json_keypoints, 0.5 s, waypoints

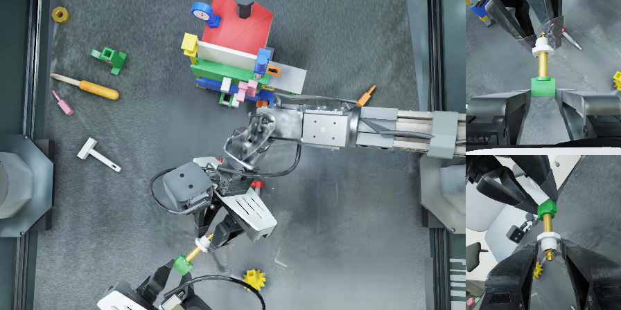R -87 45 189, -77 43 -47, 63 60 -49, 23. L -133 88 194, 53 -23 -81, -69 -68 -26, 25. Camera 2 -2 719, 8 1 -100, -1 -100 -1
{"right": {"points": [5.3, -6.5, 245.7, -100.9, 32.3, 199.8, -73.3, 58.1, 178.5]}, "left": {"points": [-196.6, 115.9, 292.0, -148.3, 72.9, 188.4, -117.2, 103.5, 200.1]}}

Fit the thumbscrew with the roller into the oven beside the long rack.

{"right": {"points": [-1.1, -0.7, 245.9, -99.8, 45.7, 194.7, -87.0, 57.5, 184.9]}, "left": {"points": [-197.3, 115.6, 291.6, -140.0, 81.3, 191.3, -126.3, 94.9, 196.5]}}
